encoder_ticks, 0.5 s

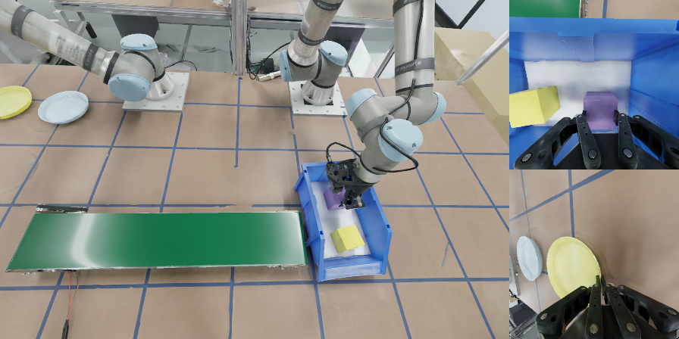R joints -2 -37 55 -80 -89 -93, 105 -1046 22, 0 48 -88, -1 -88 -48, 6. L joints -80 -107 -111 -52 90 96, 548 332 76, 0 0 -100, -100 -10 0, 51. Camera 811 13 702, -50 6 -86, 2 100 6
2026,1630,2675,1137,1030,991,6,1139,835,787,1454,3071,3136,51

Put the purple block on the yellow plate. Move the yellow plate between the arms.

2025,1597,2644,1197,1030,990,0,1138,929,901,1244,3072,3135,10
